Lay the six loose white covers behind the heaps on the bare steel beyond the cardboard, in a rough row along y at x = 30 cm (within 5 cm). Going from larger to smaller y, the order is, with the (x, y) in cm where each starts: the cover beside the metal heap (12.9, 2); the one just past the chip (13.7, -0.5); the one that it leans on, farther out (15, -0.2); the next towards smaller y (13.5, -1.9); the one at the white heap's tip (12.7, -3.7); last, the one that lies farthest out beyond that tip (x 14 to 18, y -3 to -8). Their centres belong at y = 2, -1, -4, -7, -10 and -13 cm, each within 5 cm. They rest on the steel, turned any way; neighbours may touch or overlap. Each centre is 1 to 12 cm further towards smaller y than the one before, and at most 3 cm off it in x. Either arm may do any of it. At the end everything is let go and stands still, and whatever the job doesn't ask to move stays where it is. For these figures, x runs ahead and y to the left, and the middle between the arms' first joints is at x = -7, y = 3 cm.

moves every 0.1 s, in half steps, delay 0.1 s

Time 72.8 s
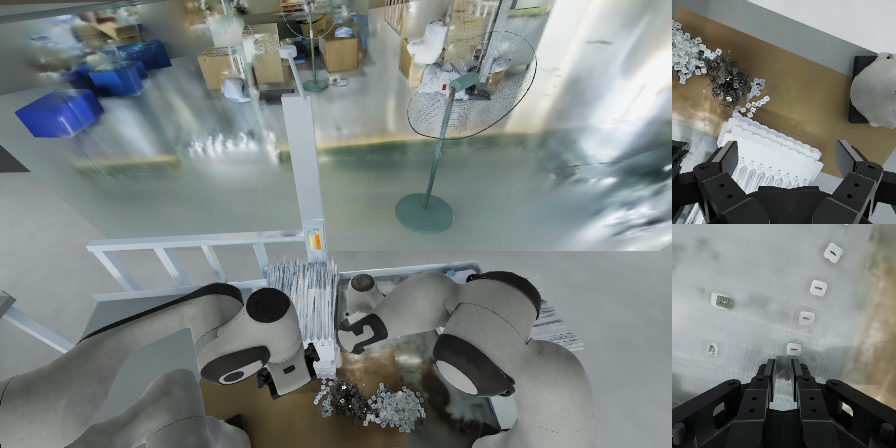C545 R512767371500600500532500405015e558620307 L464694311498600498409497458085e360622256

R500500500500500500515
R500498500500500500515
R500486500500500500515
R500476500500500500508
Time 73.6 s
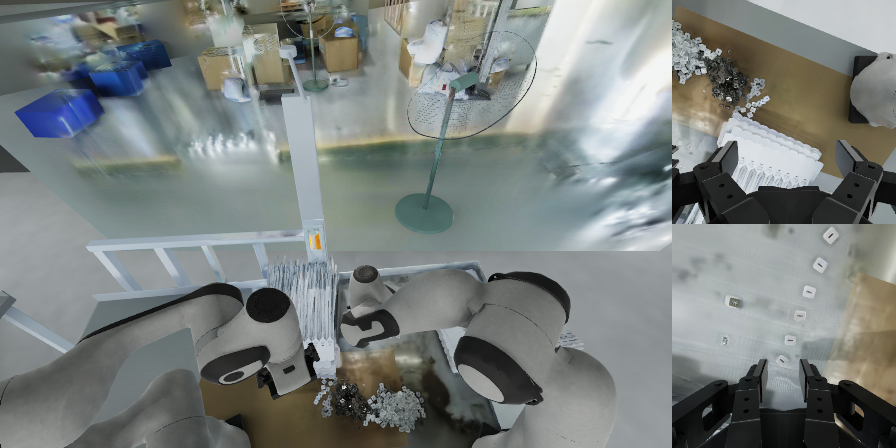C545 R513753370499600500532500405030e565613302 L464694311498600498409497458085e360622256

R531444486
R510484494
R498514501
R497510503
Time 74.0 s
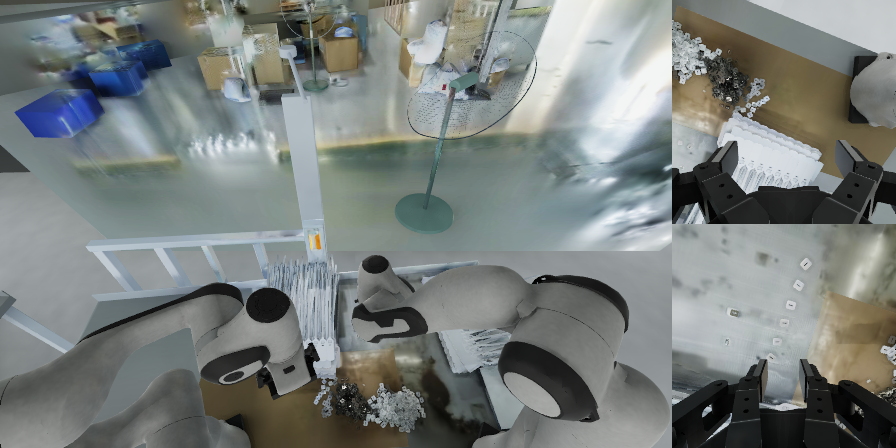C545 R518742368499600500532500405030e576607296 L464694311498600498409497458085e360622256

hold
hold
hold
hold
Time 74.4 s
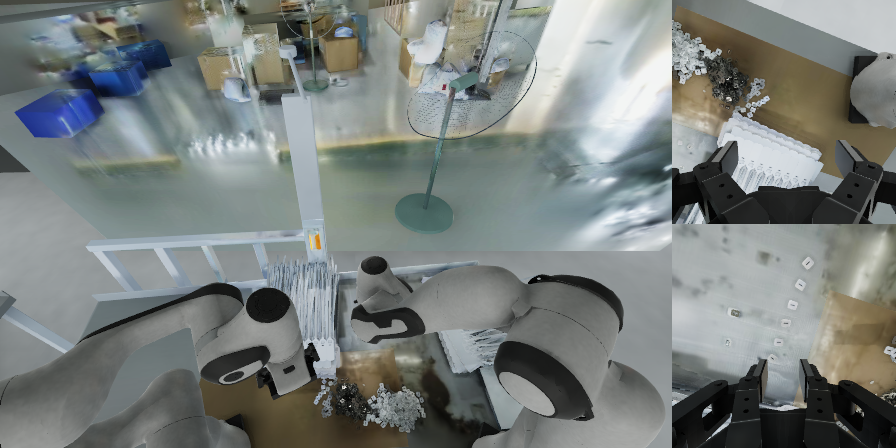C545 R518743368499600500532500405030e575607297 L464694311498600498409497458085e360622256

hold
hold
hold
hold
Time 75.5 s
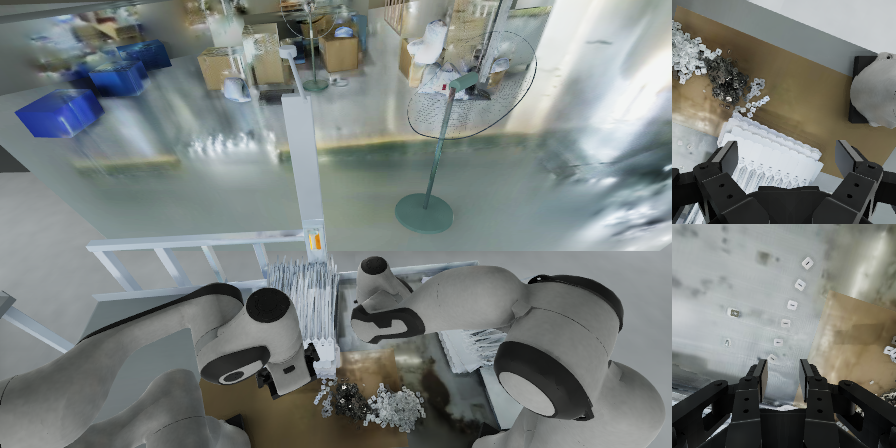C545 R518743368499600500532500405030e575607297 L464694311498600498409497458085e360622256

done
